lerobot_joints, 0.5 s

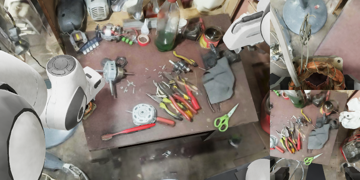R joints 0 -38 0 -158 0 119 45, 329 -311 305, -1 -1 -100, 0 -100 1, 78. L joints -8 23 -8 -144 13 165 -15, 429 160 33, -1 0 -100, 53 -85 0, 63. Camera 91 100 819, 39 -14 -91, -35 -94 0
{"right_j1.pos": -0.5, "right_j2.pos": -38.4, "right_j3.pos": 0.5, "right_j4.pos": -158.0, "right_j5.pos": -0.2, "right_j6.pos": 119.1, "right_j7.pos": 45.2, "right_grip.pos": 100, "left_j1.pos": -8.4, "left_j2.pos": 22.6, "left_j3.pos": -8.3, "left_j4.pos": -143.8, "left_j5.pos": 12.7, "left_j6.pos": 165.5, "left_j7.pos": -15.4, "left_grip.pos": 80}

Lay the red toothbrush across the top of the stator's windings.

{"right_j1.pos": -0.5, "right_j2.pos": -38.4, "right_j3.pos": 0.5, "right_j4.pos": -158.0, "right_j5.pos": -0.2, "right_j6.pos": 119.1, "right_j7.pos": 45.2, "right_grip.pos": 100, "left_j1.pos": -8.1, "left_j2.pos": 22.1, "left_j3.pos": -8.6, "left_j4.pos": -143.8, "left_j5.pos": 12.4, "left_j6.pos": 164.8, "left_j7.pos": -15.0, "left_grip.pos": 100}
